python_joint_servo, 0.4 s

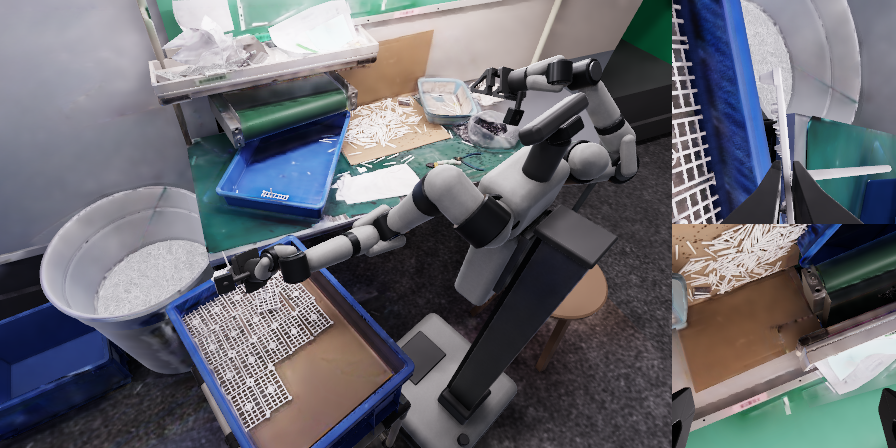R joints 45 70 127 -142 27 -41 -87, 278 -251 403, 79 0 -61, 29 88 37, 90. L joints -24 -16 84 -110 21 75 0, 419 538 113, 76 36 -54, 63 -22 74, 6. Camera -212 714 983, 50 -43 -75, -65 -76 0
right.servo_j([0.784, 1.226, 2.219, -2.470, 0.469, -0.708, -1.517])
right.gripper.move(0.090)
left.servo_j([-0.414, -0.279, 1.470, -1.919, 0.373, 1.302, -0.002])
left.gripper.move(0.006)

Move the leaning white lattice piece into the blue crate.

right.gripper.move(0.089)
left.servo_j([-0.574, -0.153, 1.764, -1.660, 0.430, 1.268, 0.017])
left.gripper.move(0.000)
